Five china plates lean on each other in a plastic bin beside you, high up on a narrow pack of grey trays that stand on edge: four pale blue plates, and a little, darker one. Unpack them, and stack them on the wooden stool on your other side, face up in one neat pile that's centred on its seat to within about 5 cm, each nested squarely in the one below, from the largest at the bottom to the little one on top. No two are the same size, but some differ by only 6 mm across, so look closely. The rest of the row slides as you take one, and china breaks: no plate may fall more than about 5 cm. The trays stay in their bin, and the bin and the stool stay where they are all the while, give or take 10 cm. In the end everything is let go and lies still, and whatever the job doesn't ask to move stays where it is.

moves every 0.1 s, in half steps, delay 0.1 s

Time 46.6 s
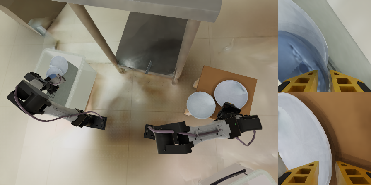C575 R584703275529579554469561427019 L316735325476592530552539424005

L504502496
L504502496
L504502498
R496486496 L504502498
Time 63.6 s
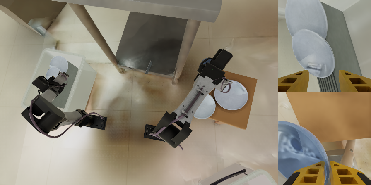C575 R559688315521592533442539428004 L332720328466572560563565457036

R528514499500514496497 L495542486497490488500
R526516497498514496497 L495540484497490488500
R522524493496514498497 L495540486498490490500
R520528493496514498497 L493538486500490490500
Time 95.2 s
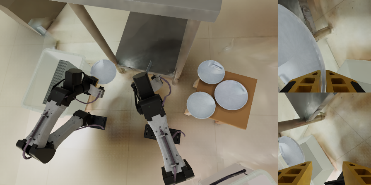C575 R472676298466581548549559436036 L416694312528583548449555434003

R455530476494474500500 L538520458488518495498
R459536480494476498500 L536518460488518495498
R457538480492476498500 L538514458490518494498
R471538481490482498500 L526520467488512497498
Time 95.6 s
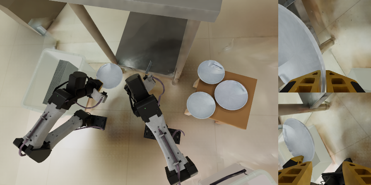C575 R466676297460579546554561442036 L421693308535582545443557440003

R477540485490486498500 L521518471488510497498
R479542487492488498500 L519518475488508499498
R479546487492488496500 L521518473488510499498
R483546487490488496500 L519516475488508497498
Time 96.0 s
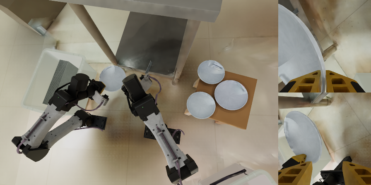C575 R462678297458579544556561445036 L426693305540582541439557445003

R485542489490490496500 L517516477488506497498
R485542489492490496500 L515514477490506496498
R485542487492490496500 L517514477490506498498
R487542487490492496500 L515514479490506498498
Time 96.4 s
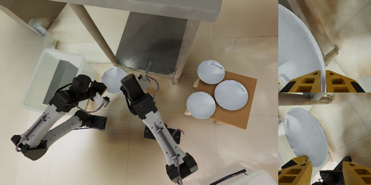C575 R460679298457579544557561445036 L428693303542581540438558448003

R491538486490492496500 L509516486490504498498
R493534486492494496500 L504516490490500500498
R495532486492494496500 L504516492490500500498
R497532486492494496500 L504516492490500500498
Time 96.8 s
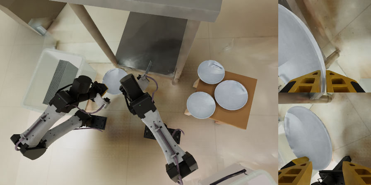C575 R459680298456579543558561446036 L429692302544581538437558449003

R497532486492494496500 L504516492490500500498
R497532486492494496500 L502514492490500500498
R497524488492494498500 L502512494492500500498
R498514492496496500500 L500510496
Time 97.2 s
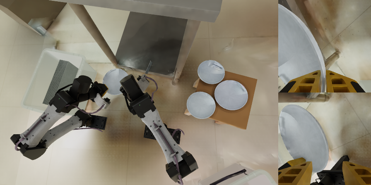C575 R459684297457581540559559445037 L430693301545582536437558448003

R498506494 L498508498
R498502496 L498506498
L498506498
L496506498
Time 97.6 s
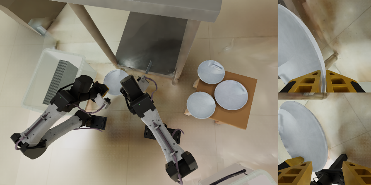C575 R459685296457581539560558445037 L430694301545582535437557447003

L496506500
L498506500
hold
hold
hold
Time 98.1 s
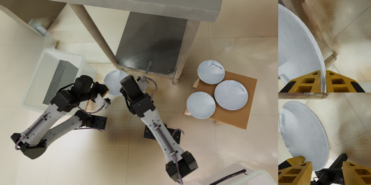C575 R459685296457581539560558445037 L430694300544583534437556446003

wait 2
R492514508
R485526513
R486532511
R490536510494502496500
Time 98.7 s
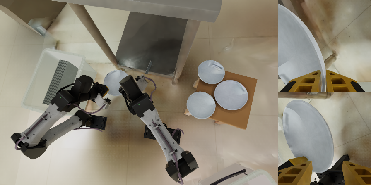C575 R456686297455580540560560447037 L430694300544583534437556446003

R492532510494504496500
R490528510494504498500
R494524508494504498500
R496524506494504498500
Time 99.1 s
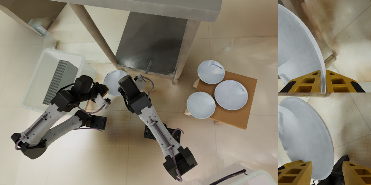C575 R454690299454580539560560447037 L430694300544583534437556446003

R494524506494504498500
R494526506494504498500
R496524506494504496500
R500518504494506496500
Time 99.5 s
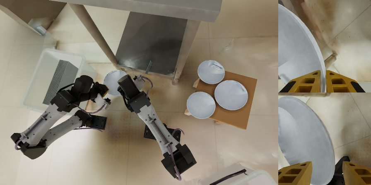C575 R453692299454580538561559447037 L430694300544583534437556446003

R500512504496506498500
R500510504496506498500
R502510504496504498500
R504510504496504498463
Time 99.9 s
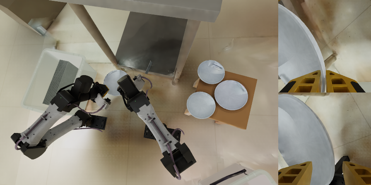C575 R453693299454581538560559446037 L430694300544583534437556446003

R504508504498504498463
R504504502500504498487
R500498504
R500498504
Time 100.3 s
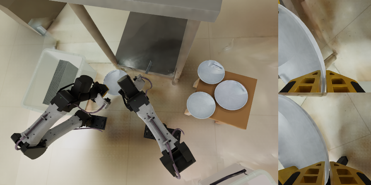C575 R453694299456582537561558446004 L429694301544583535437556446003

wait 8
L500498498500500500534
L500498498500500500534
L500498498500500500521
R500498496502492498497
R500498496502490498497
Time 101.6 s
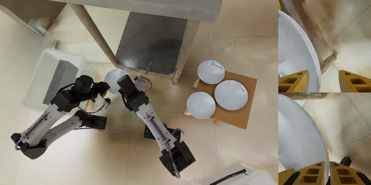C575 R453694300457582538557558442004 L430694301544583535437556447036

R498496496502492498497
R498496494502492500497
R498496496502494500497
R498496498
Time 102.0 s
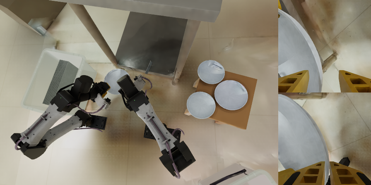C575 R453694300457582538559558444004 L430694300544583535437556447036

R498496496
R498496498 L490482494
R498496498 L481466487
R518476499502504506497 L479444489
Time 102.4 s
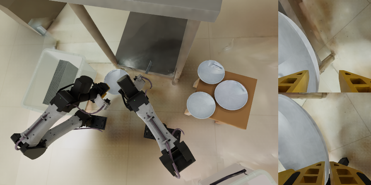C575 R453694300457582538560557445004 L428694298542585533435553445036

R540458500506510508497 L484434493506500496500
R556444503510516510497 L484436493506500496500
R560438507514518509497 L484438493506502496500
R564446505512518507497 L484436493
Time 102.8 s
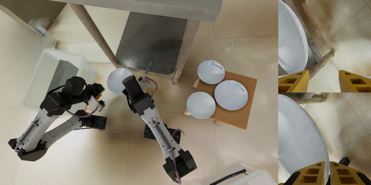C575 R460690299457580542556559442004 L425685295543583534437555445036

R568450503512520505497 L486436495
R570454501510520504497 L494456498
R572458499508522502497 L500476504
R572466499508522500497 L502494504
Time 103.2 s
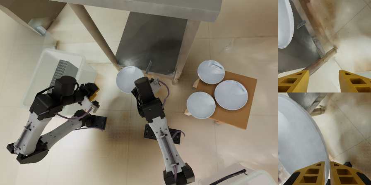C575 R475685297464579549546561435004 L422676294545582536438557446036

R574468498508524498497 L500496504
R574474495506524496497 L500496504
R576480492504526494497 L502496504
R576482492502526494497 L502496504
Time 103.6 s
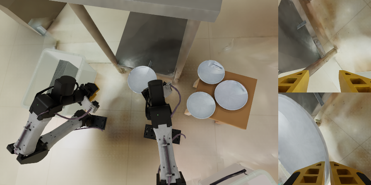C575 R489684294475581553536559428004 L422676294545582536438558447036

R576484492500528492497
R576486490500528492497
R578486490500528492497
R580486488498528492497
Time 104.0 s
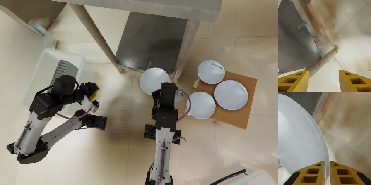C575 R501686291486584552526554420004 L422675294545582536437557447036

R580486490498528492497
R580484492498526492497
R580484490496526492497
R580486492496526494497
